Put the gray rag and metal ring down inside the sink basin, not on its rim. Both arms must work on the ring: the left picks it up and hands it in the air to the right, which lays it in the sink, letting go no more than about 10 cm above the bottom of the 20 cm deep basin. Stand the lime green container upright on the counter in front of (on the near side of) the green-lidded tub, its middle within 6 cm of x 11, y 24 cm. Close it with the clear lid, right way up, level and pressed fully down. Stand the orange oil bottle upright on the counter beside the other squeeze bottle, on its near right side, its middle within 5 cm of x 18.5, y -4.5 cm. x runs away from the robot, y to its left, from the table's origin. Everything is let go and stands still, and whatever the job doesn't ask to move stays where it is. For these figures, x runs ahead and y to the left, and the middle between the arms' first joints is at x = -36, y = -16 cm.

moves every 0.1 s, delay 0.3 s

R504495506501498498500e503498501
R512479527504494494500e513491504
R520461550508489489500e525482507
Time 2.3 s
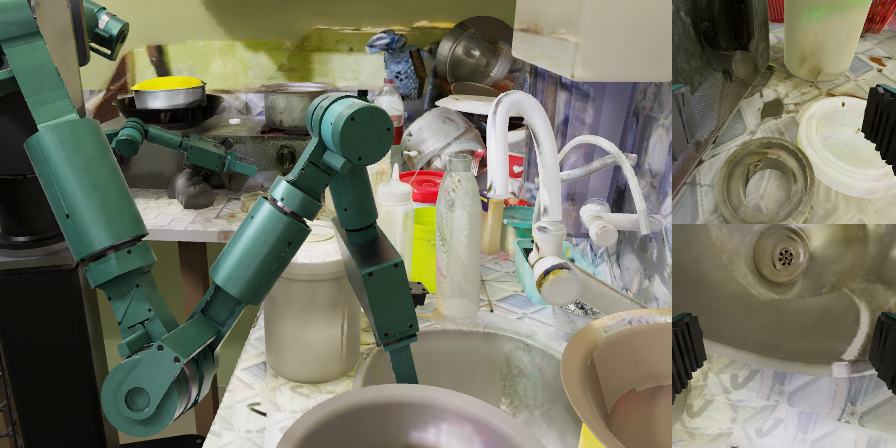C521 R518604396525597508520503402080e463582364 L447601614590537521523499403080e310579583

R523443569511483484500e533473509
R516430580512480483500e538465509
R503422584513478483500e541457509
R487420581513477484500e539451506
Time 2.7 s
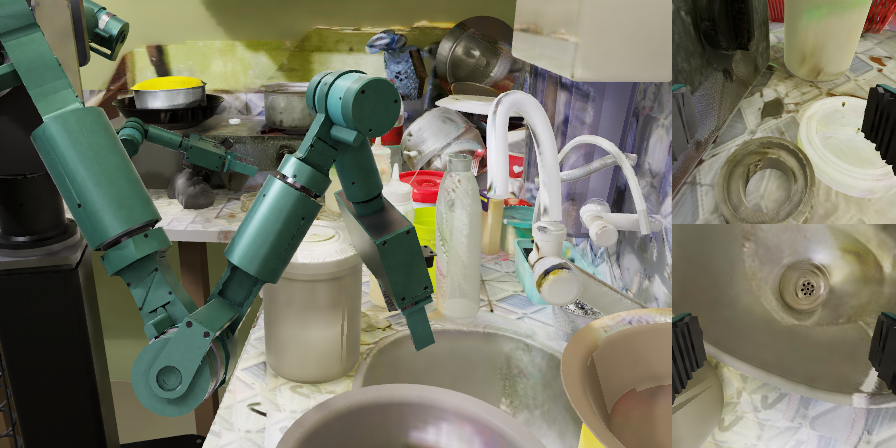C521 R523597406532594515528506404080e467579364 L447601614590537521523499403080e310579583

R473426572512477488500e536448503
R463437560509478491500e530447501
R458450545506481494500e524450499
R460463531504485496500e518457497
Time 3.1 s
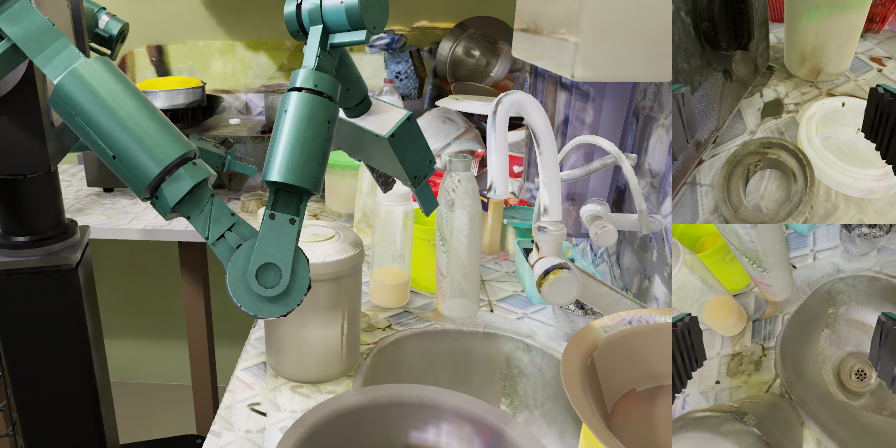C521 R524562444544577547561513422080e485559367 L447601614590537521523499403080e310579583

R468475519503489498500e511468497
R480485510502493499500e506481498
R491494504500497499500e503492500
R496498501
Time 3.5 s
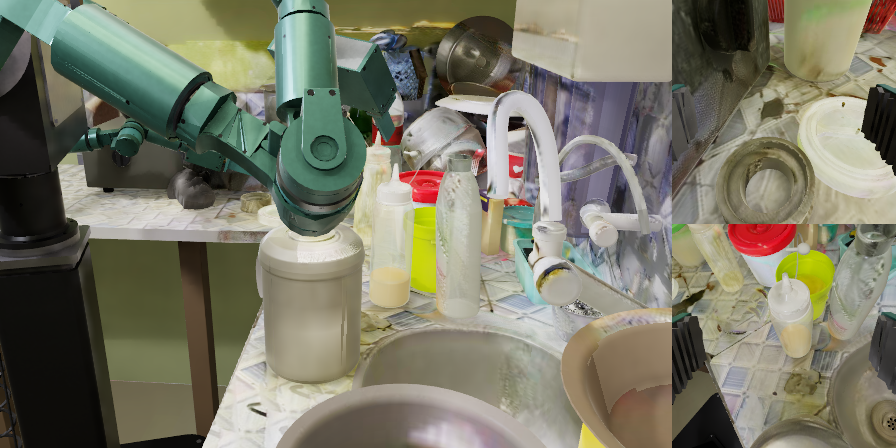C521 R511545461537569562578514439080e494542367 L447601614590537521523499403080e310579583

R496498501
R497498500
R497499500
R498499501
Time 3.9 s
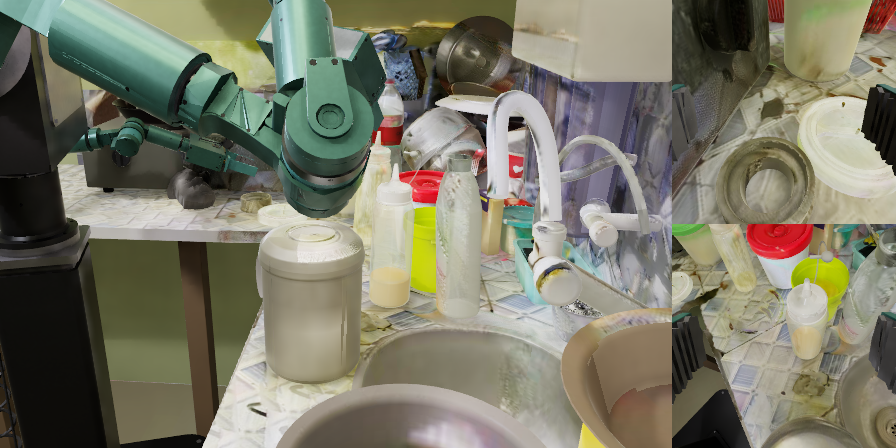C521 R506541464534568565581513443080e495537366 L447601614590537521523499403080e310579583

hold
hold
hold
hold
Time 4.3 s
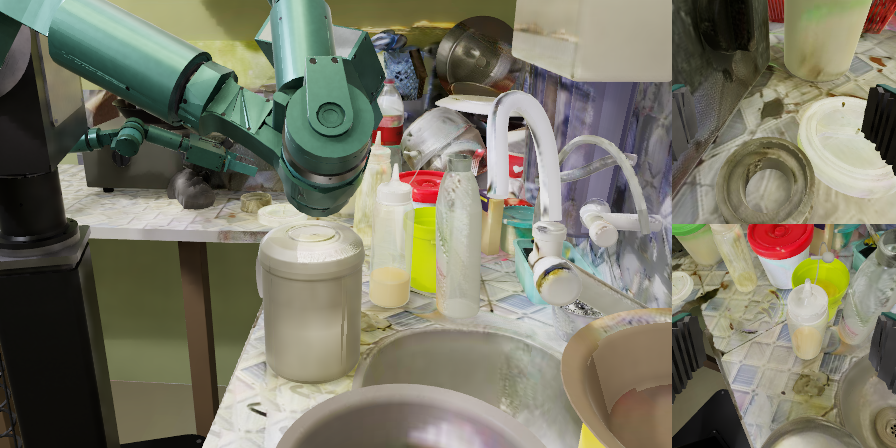C521 R506541464534568565582513444080e495536366 L447601614590537521523499403080e310579583

R500502501500501501500e500501501
R500508506499503503500e500500506
R500515512498506505500e501498513
R501520517497509506500e502496519
R501526520496511505500e502494524
R501530522495513504500e502492528
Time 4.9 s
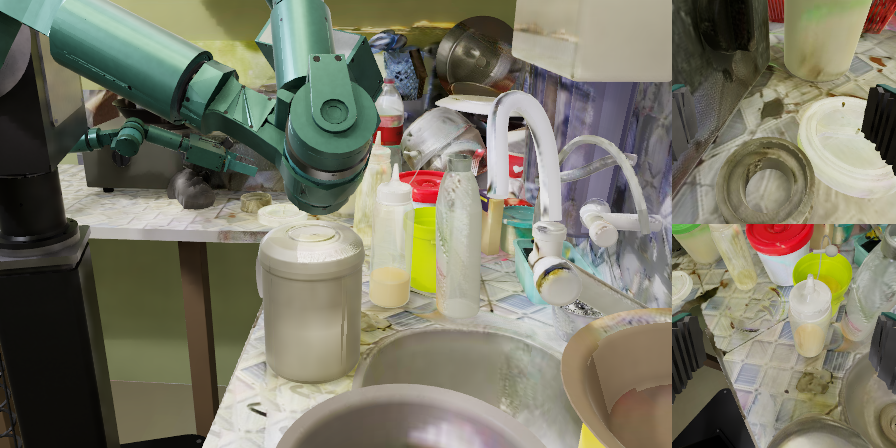C521 R505544465534570563579515441080e496536368 L447601614590537521523499403080e310579583

R502531521494514502500e501490531
R504530519494514498500e500488532
R507527516495514495500e499486531
R510523514496513492500e499485530
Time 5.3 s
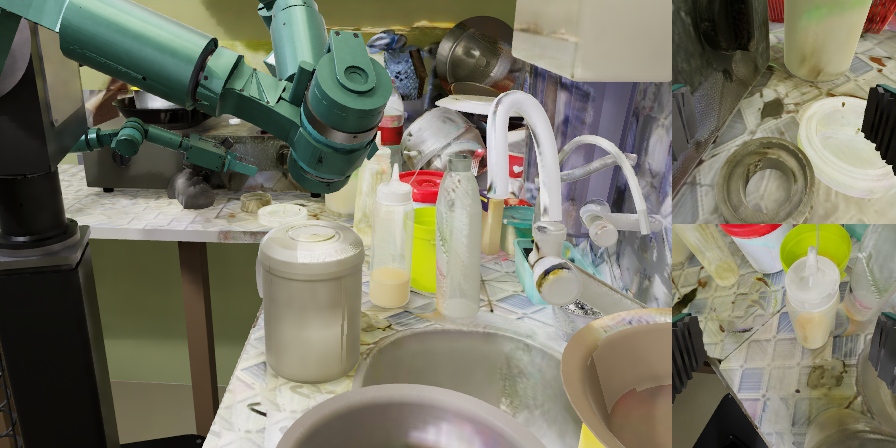C521 R507556473539576552565517426080e496533378 L447601614590537521523499403080e310579583

R512517511497512490500e498485528
R513511509498510489500e497485525
R512506507499508490500e497487520
R510502506500505491500e497490515
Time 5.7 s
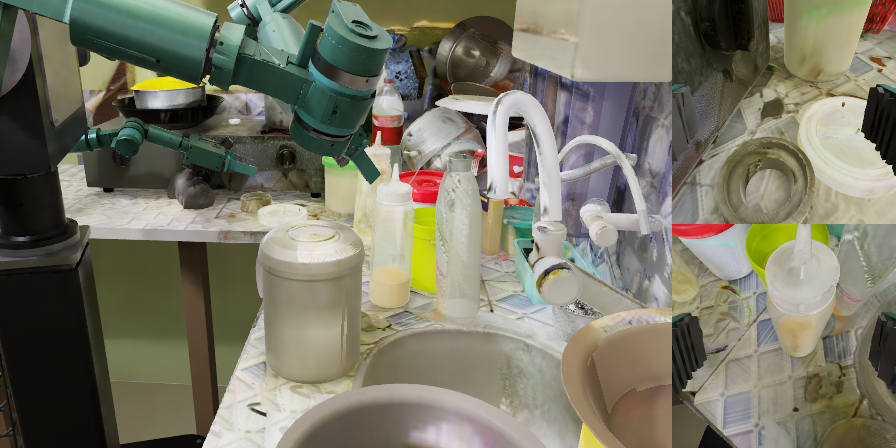C521 R510567479555576536549507413080e496528391 L447601614590537521523499403080e310579583

R506500504501503494500e498494508
R502499502e499498503
R500499501
hold
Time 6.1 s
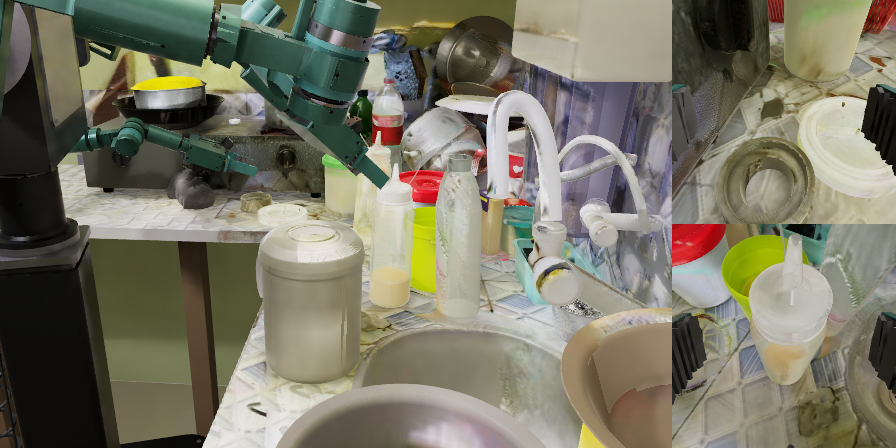C521 R515569481567568529540500408080e496524398 L447601614590537521523499403080e310579583

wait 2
R511511505e500506498
R533532513e498518494
R538537511e498521493
R519519503e499511496
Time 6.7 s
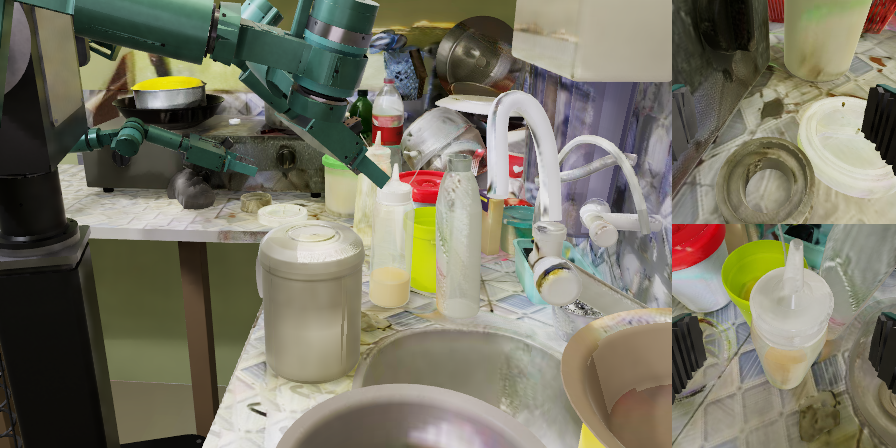C521 R516570483569566529539500408080e495524399 L447601614590537521523499403080e310579583

R504504500
hold
hold
hold
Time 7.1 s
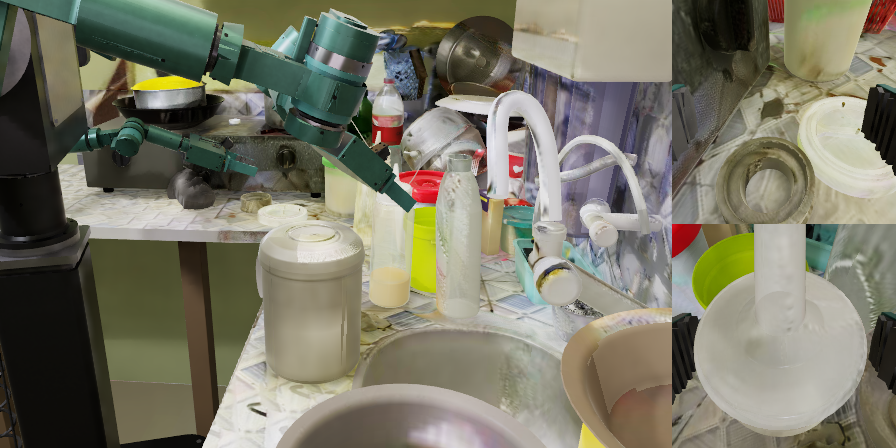C521 R527581485569567528538500408080e495529397 L447601614590537521523499403080e310579583

R500500500500500501494
R500500501500500500494
R500500500500500500488
R500500500500500500488
R500500500500500500488
R499501500500500500488
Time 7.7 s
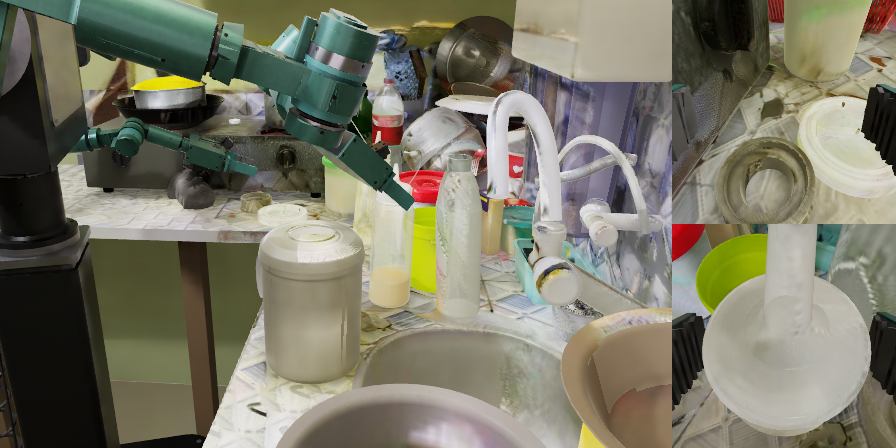C521 R527580486569567529538500408076e495529397 L447601614590537521523499403080e310579583

R500500500500500500488
R500500500500500500488
R500500500500500500494
R500500500500500500494
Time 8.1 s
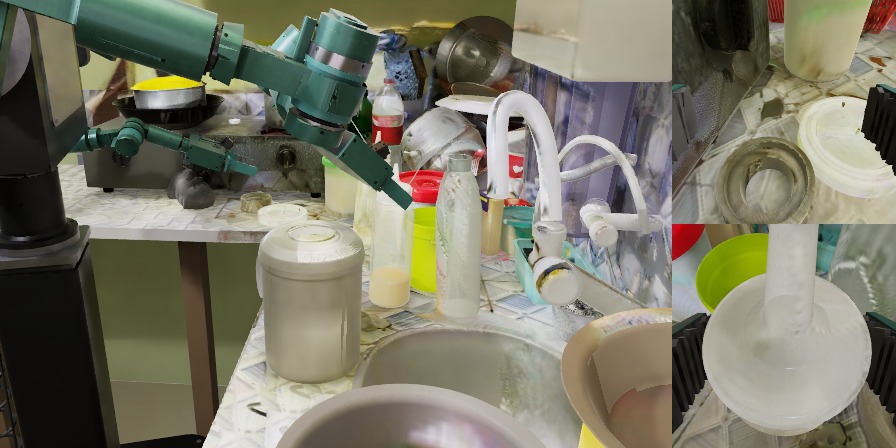C521 R527580486569567529539500408066e495529397 L447601614590537521523499403080e310579583

R499494500500500500494
R498488500499500500504
R498486499
R497485500
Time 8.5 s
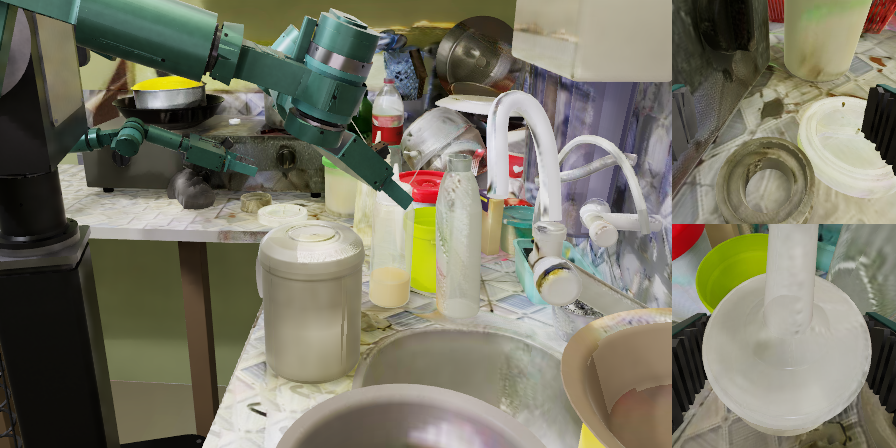C521 R527580485569567528538500408066e495529397 L447601614590537521523499403080e310579583

R497486500
R498486500
R497486500
R497485500
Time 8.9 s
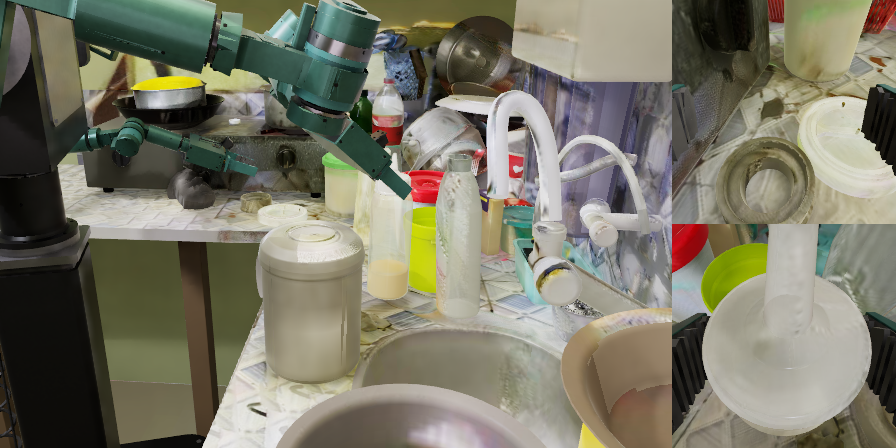C521 R526575485569567527538499407066e495526398 L447601614590537521523499403080e310579583

R497485500
R498486500
R499492500
R500497500
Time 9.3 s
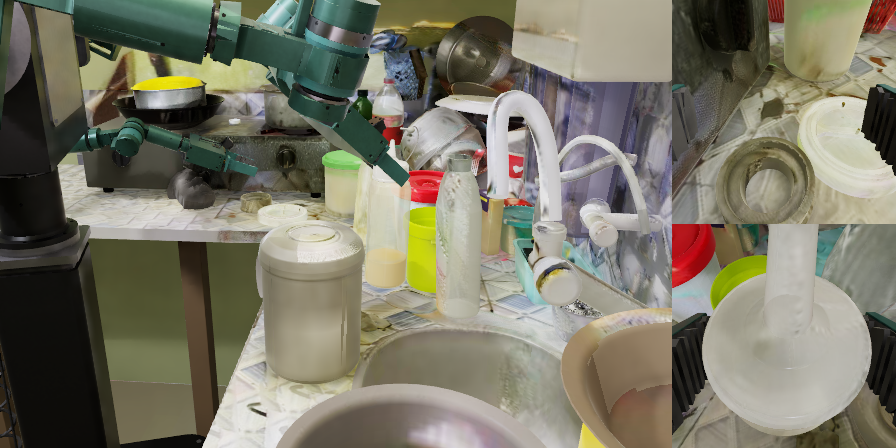C521 R525569484569567527538499407066e496522399 L447601614590537521523499403080e310579583

hold
hold
hold
hold
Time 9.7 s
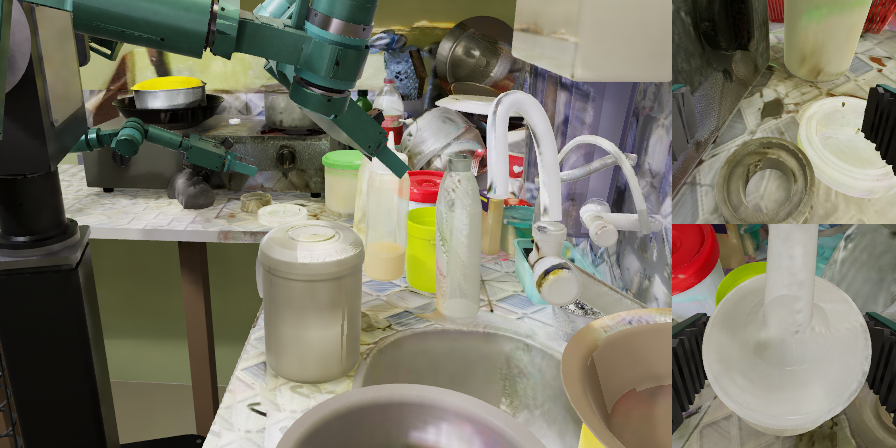C521 R524566484569567527538499407066e496521399 L447601614590537521523499403080e310579583

R496503509504500505500e500502500
R488506528509499514500e498505504
R487505531510500516500e498505506
R493502517506500509500e499502503
R499501503
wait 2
